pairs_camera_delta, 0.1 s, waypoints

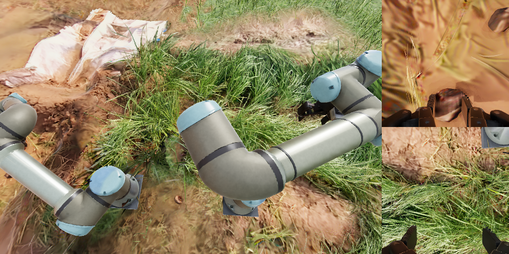R 489 -26 778, -1 48 88, -99 -13 6, 87. L -1060 117 1190, 12 68 72, -86 43 -27, 38. Camera 1142, 1 -48 -88

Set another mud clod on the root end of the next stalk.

R: position x=+0 y=+0 z=+0 rotation rx=+0.1 ry=+0.1 rz=+0.1 grip=+1 | L: position x=+7 y=-42 z=-55 rotation rx=+0.3 ry=-0.5 rz=-0.2 grip=-38
